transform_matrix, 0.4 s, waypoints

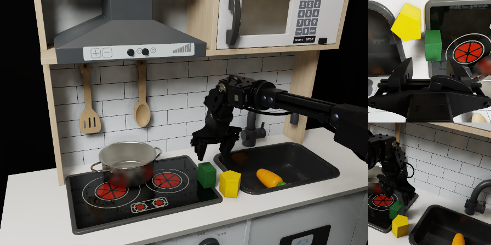R 337 32 146, 35 -2 -94, 7 100 1, 47. Camera -190 334 467, 84 -38 -39, -40 -92 3
matrix: -0.934 0.070 0.349 0.337 0.067 0.998 -0.019 0.032 -0.350 0.006 -0.937 0.146; gripper: 0.047

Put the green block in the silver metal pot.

matrix: -0.938 0.078 0.338 0.343 0.074 0.997 -0.027 0.037 -0.339 0.000 -0.941 0.146; gripper: 0.046
